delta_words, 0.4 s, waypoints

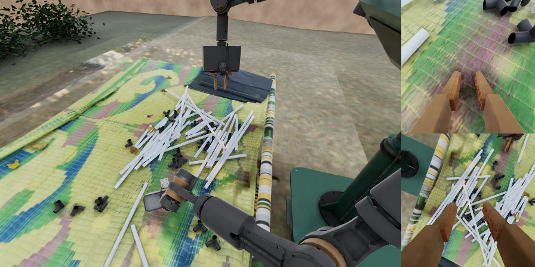R 80 366 733, 0 94 -34, -99 -3 -10, 30. L -127 653 425, -19 77 61, 96 1 29, 16. Camera 668, 0 64 77, 100 0 0

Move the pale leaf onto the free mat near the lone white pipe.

R right 0 tipaway 0 close 1 L right 4 near 18 tipnear 1 cw 4 close 2
